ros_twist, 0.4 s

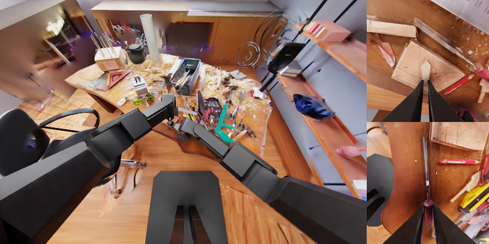R 464 15 23, 22 3 -97, 87 -45 19, 16. L 565 113 24, -11 7 -99, 5 -100 -8, 8. Base. Camera 216 24 596, 50 0 -87, 0 -100 0

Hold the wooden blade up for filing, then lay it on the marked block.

right_twist: {linear: {x: -0.004, y: 0.004, z: -0.004}, angular: {x: -0.01, y: 0.00, z: 0.01}}
right_gripper: {position: 0.000}
left_twist: {linear: {x: 0.000, y: 0.004, z: -0.004}, angular: {x: 0.01, y: 0.00, z: 0.01}}
left_gripper: {position: 0.000}
cmd_vel: {linear: {x: 0.000, y: 0.000}, angular: {z: 0.000}}
